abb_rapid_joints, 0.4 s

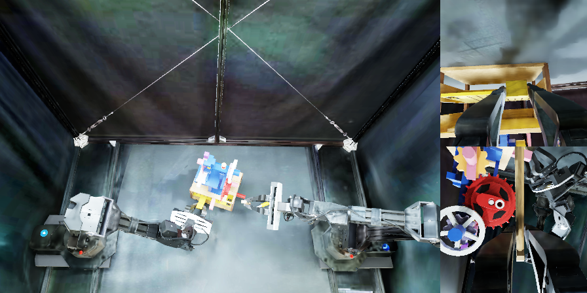R joints -15 -28 55 8 -2 156, 91 -101 220, 22 87 -43, -96 12 -25, 8. L joints -4 18 29 62 51 59, 125 64 49, 67 -22 -71, 31 95 0, 24. Camera -214 21 1231, 45 -3 -89, 0 -100 3
T_ROB_R: MoveAbsJ [-15.1,-28.2,54.6,8.1,-1.7,156.3], vmax, fine, tool0;
T_ROB_R: g_MoveTo 7.7;
T_ROB_L: MoveAbsJ [-4.0,18.4,28.6,62.1,50.9,58.6], vmax, fine, tool0;
T_ROB_L: g_MoveTo 23.9;

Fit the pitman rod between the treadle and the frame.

T_ROB_R: MoveAbsJ [-14.5,-14.8,58.4,9.0,-39.1,163.8], vmax, fine, tool0;
T_ROB_R: g_MoveTo 0.0;
T_ROB_L: g_MoveTo 12.6;
